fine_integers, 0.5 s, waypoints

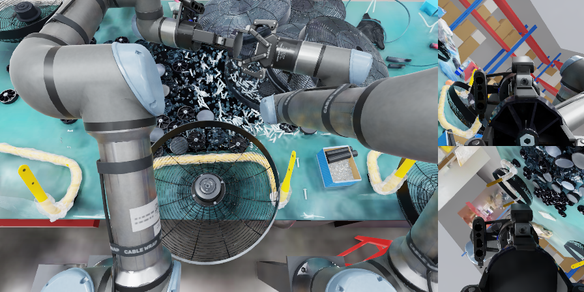R 594 -49 376, 40 91 -13, -68 20 -70, 66. L 592 -50 375, -40 -91 13, -61 37 70, 64. Camera 86 -5 819, 42 0 -91, 0 -100 0
59351,-4863,37577,-14136,9672,2739,6559,59218,-4994,37545,11927,-8174,2984,6417

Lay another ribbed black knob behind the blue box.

58628,-6741,37775,-14133,9670,2738,2599,59853,-3346,37234,11925,-8173,2982,8760
